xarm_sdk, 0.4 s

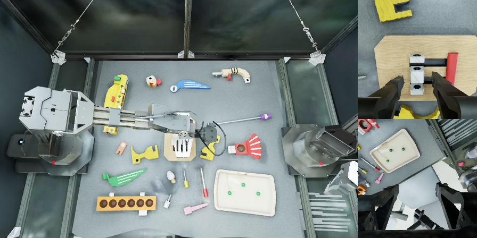R -167 -343 317, -23 18 -95, -58 -81 -1, 60. L 26 33 56, 1 3 -100, 100 0 1, 37. Camera -146 29 828, 32 1 -95, 1 -100 0
right.set_servo_cartesian([-167.0, -343.2, 316.9, -179.2, 17.2, -35.5])
right.set_gripper_position(850)
left.set_servo_cartesian([26.4, 32.8, 56.3, 179.4, -1.5, 89.9])
left.set_gripper_position(525)

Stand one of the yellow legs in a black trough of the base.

right.set_servo_cartesian([-167.0, -343.2, 316.8, -179.2, 17.2, -35.4])
left.set_servo_cartesian([26.3, 29.1, 64.4, 179.4, -0.1, 90.2])
left.set_gripper_position(542)
